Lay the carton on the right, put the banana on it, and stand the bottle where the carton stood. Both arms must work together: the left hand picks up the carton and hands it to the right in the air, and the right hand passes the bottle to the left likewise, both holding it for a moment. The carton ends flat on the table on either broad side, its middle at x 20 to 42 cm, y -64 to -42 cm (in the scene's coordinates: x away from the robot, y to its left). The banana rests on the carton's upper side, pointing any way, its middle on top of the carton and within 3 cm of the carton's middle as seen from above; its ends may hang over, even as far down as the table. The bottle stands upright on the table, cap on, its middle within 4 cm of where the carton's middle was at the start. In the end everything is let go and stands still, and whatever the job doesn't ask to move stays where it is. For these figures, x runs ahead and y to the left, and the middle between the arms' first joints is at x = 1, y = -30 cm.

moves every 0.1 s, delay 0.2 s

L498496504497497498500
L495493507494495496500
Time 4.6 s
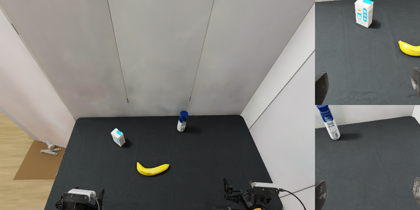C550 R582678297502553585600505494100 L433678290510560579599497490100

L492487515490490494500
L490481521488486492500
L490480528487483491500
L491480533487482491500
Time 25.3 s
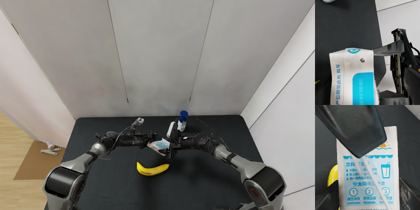C550 R506693344427563525533501594062 L499684348588542522546412486087

R530506505499505496490 L467507493505503509500
R533505504499505496490 L473513495507503510500
R536503502499505496490 L477517498509504512500
R540505500499506495490 L477518499511504513500
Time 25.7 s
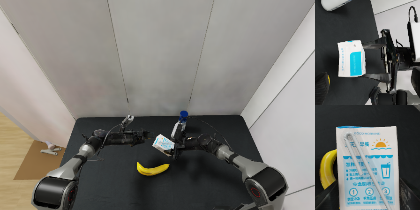C550 R514698346432568527538501593062 L489677347588542524547414479100

R542506498499506494490 L476518500512504514500
R542507496498506494490 L475518501513505515500
R542508495498506494490 L475518501513505515500
R541508493497506494490 L475517501513505515500
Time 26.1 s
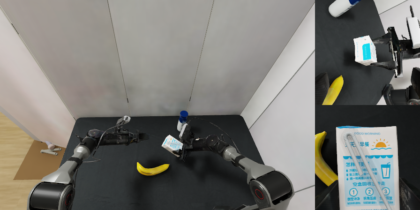C550 R527702347439574530544500590062 L483676347585546527553421467100

R541508491497507494490 L475516501513505515500
R541508490497507494490 L475516501513505515500
R541509488497507494490 L474516502512505516500
R540509485496507494490 L473515502512505516500
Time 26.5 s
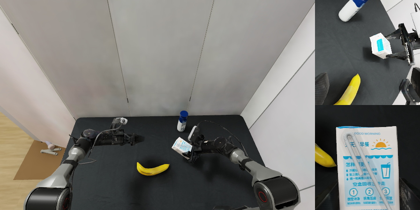C550 R541707345448579531550499586062 L477676347581551530559433454100

R539509484496507494490 L473515502512505516500
R538510481496507494490 L473513502512505516500
R538510480495507494490 L473513503512505517500
R537510478495507494490 L472512503512504517500
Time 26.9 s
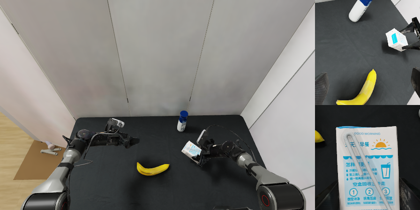C550 R554711341456585531557499582062 L470677347576556533564447443100

R536511476494507494490 L471512503512505517500
R534512474494507494490 L470512503512505517500
R532512473494507495490 L471512503511505517500
R526517477495506496490 L471512502510505517500
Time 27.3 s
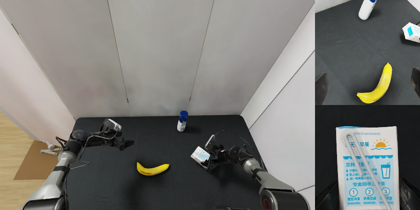C550 R567716335465589529564500577062 L463676346570561537566464435100

R519520483497504497490 L472511501509504517500
R513520488498502497490 L474511501508504516500
R511518493499502497490 L477511502507503514500
R508511497500503498490 L482512503504502511500
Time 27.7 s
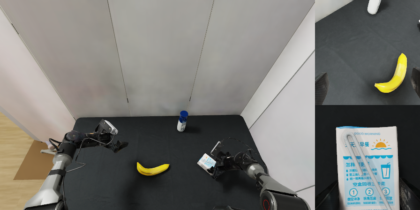C550 R574722327471592524568502573062 L456676346563566541567481428100

R505510499 L484512503503501509500
R503510500 L485512503503501509500
R502511500 L485511502503501509500
R502510500 L486512502502501508500
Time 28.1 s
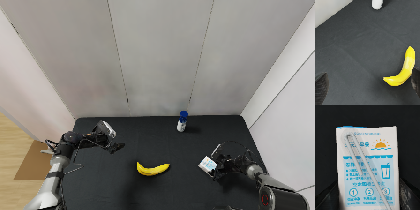C550 R576726326473593524569501573062 L453676346560568543566489426100

R501510501 L486512502501501508500
R501509500 L486513503501501508500
R501509500 L487512502501501508500
R501507500 L488511503501501507500
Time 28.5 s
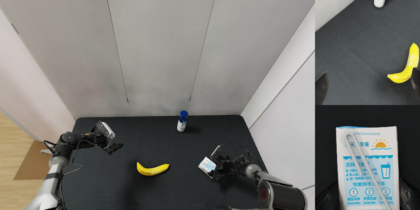C550 R576729326473593525569501572062 L451675345558568544566493425100

R502506499 L490511503501500506500
R502505498 L491511503500500506500
R503505498 L491512503500500506500
R503505498 L491512503500500505500
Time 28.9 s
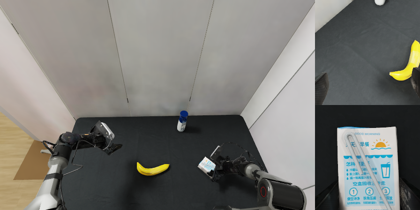C550 R576730326472593526569501572062 L450675345557569545565495424100

R503505498 L492511503500500505500
R503505498 L492512503500500505500
R503505498 L492512503500500505500
R503505498 L492512503500500505500
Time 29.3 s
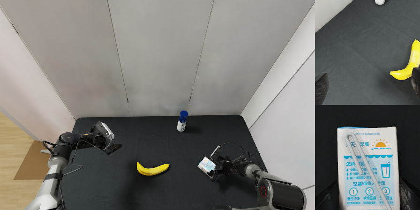C550 R576730326472593526569501572062 L450676345557569545565496424100

R503505498 L492511503500499505500
R503505498 L492512503499499505500
R503504498 L492512503499499505500
R503504498 L492512503499499505500
R503505498 L492512504499499505500
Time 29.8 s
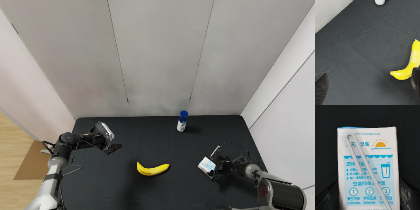C550 R576730326472593526569501572062 L450675345557569545564497424100

R503505498 L492512504499499505500
R503504498 L491512504499499505500
R503504498 L491512504499499504500
R503505498 L492512504500499504500
R503505498 L492512504499500504500
R503504498 L492512503499499504500
R503504498 L493512503499499504500
R503505498 L493512504499499504500
R503505498 L493512504499500504500
R503504498 L492512504500499505500
R503504498 L493512504500499505500
R503504498 L493512504499499504500
R503503498499500500538 L492512504499499504500
R503502498499500500538 L492512503499499504500
R504494496499501499531 L492512504499499505500
R506485495499501499511 L493512504499500505500
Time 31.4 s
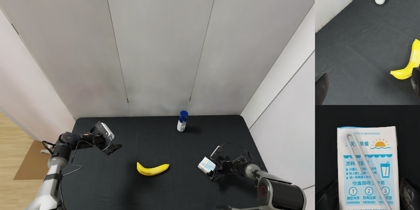C550 R576730326472593526569501572078 L449675345556569545564497424100

R507471492499499500500 L493512504499499504500
R507460489498497500500 L492512504499499504500
R493464498497491500500 L492513504499499504500
R481473507495486500500 L492513503499499504500
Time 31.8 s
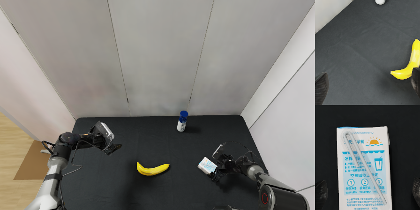C550 R578724326473593527570500572099 L449675345556569545564497424100

R482485507496488500500 L493513503499500504500
R477492508496488500500 L493513503499500504500
R471496510495486499500 L493513503499499504500
R469497512495486499500 L493513503499499504500
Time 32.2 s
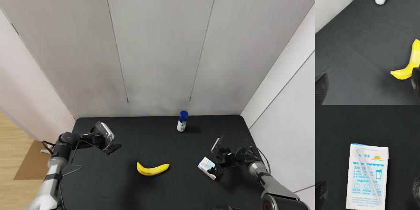C550 R574715329471593522560500580099 L449675345556569545564497424100

R466497511496486498500 L493513503499499504500
R463497509496486498500 L493513503499499504500
R462497508496486498500 L493513504499499504500
R461498506496486497500 L493513503499499504500
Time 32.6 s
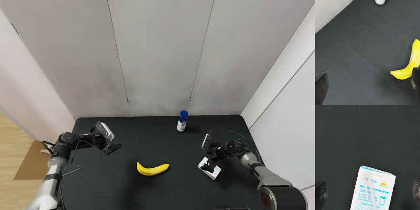C550 R563713334469594515546502589099 L449675345556569545564497424100

R460499504496486497500 L493513503499500504500
R460499502496486496500 L493513503499500504500
R460500500497487496500 L493513503499499504500
R460500497498487496500 L493513503499499504500
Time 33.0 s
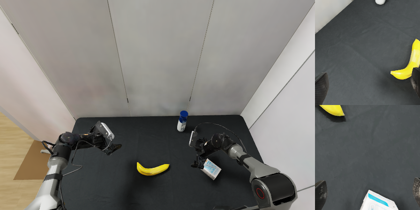C550 R548712337469595507531503595099 L449675345556569545564497424100

R460500496498488496500 L493513503499499504500
R460500494498488496500 L493513503499499504500
R460501492498489496500 L493513503499499504500
R461501490499489496500 L493513503499499504500
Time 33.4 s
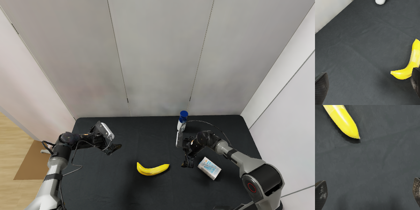C550 R533711337471596502517503599099 L449675345556569545564497424100

R462502487499489496500 L493513503499500504500
R462502486500489496500 L493513503499500504500
R462502485500490495500 L494512503499500504500
R465501483500490495500 L494512503499499504500
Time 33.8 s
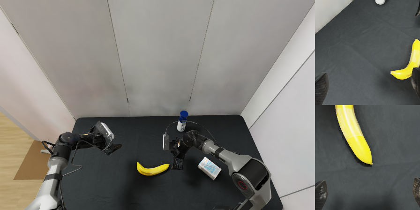C550 R519711333473596498503503600099 L449675345556569545564497424100

R469502483500492496500 L494512503499499504500
R475502485500493496500 L493512503499499504500
R480502488500494497500 L493512503499499504500
R487502491500496497500 L493512502499499503500
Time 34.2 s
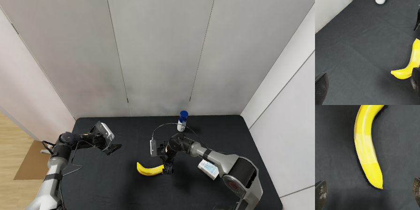C550 R506711327477597496492502600099 L449675345556570545564497424100

R491502493500497497500 L493512503499499503500
R493502493501497497500 L494512502499499503500
R494501494501498498500 L494512502499499503500
R495501495500498498500 L494511503499499503500
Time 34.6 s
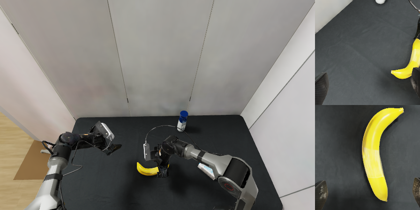C550 R500712324478597495487502599099 L449675345556570545564498423100

R495501496 L494511503499499503500
R495502496500498498500 L494511503499499503500
R496502495500498498500 L494511503499499503500
R498502496500498498500 L494511503499499503500
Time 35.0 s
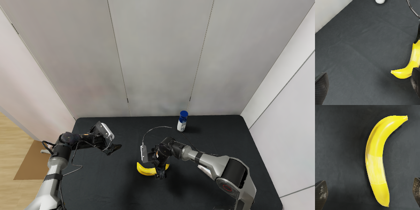C550 R497711322478598495485501599099 L449676345556570545564497423100

R501501498 L495511502498500503500
R502501500 L496509501
R503501500 L498506500
R503501500 L499503500
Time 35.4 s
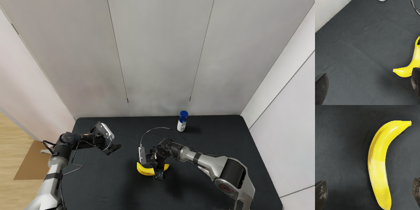C550 R496712321479598495483501599099 L448677345555571545565498424100

R503501500 L499502500
R503502500 L499502500
R503502500 L499502501
R503502500 L499502501
R503501500 L499502500
R503501500 L499502500
R503501500 L499502500
R502501500 L499502500
R502501500 L499502500
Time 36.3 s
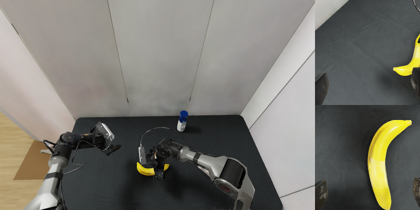C550 R496712321479598495483501599099 L448678345554572544565498424100

R502501500
R502501500
R502501500
hold
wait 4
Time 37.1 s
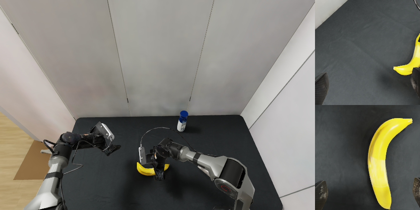C550 R497712321480598495483502599099 L448678345554572544564498424100

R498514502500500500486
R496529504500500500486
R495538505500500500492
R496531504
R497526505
